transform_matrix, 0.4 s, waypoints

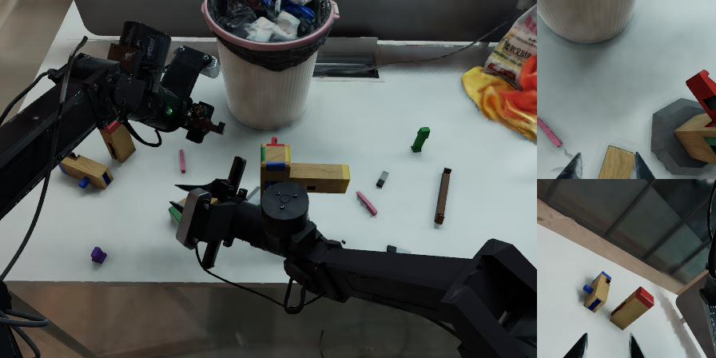R 338 156 185, 37 93 -8, 75 -25 61, 24. L 474 145 204, 52 -35 -78, -45 -89 10, 29. Camera -2 12 716, 58 2 -81, 6 -100 2
right matrix: -0.543 0.753 0.371 0.338 0.284 -0.251 0.925 0.156 0.790 0.608 -0.078 0.185; gripper: 0.024
left matrix: 0.728 -0.448 0.518 0.474 -0.298 -0.888 -0.350 0.145 0.617 0.100 -0.780 0.204; gripper: 0.029

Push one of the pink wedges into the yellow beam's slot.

right matrix: -0.664 0.541 0.517 0.362 0.226 -0.513 0.828 0.166 0.713 0.666 0.218 0.121; gripper: 0.023
left matrix: 0.837 -0.072 0.542 0.507 -0.029 -0.996 -0.089 0.182 0.547 0.059 -0.835 0.139; gripper: 0.028
